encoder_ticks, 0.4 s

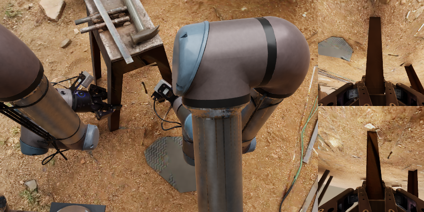R joints 99 -36 135 -245 -80 -17, 525 5 -247, 79 30 -53, -44 88 -16, 39. L joints 89 -50 143 -208 -136 51, 425 190 -238, 29 -73 -61, 90 42 -8, 39. Camera 80 3 529, 40 4 -92, 5 -100 -2
3171,1634,3581,-743,1142,1859,39,3060,1476,3670,-324,500,2627,39

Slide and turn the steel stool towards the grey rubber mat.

3151,1580,3585,-673,1170,1819,0,3036,1469,3678,-377,507,2554,0
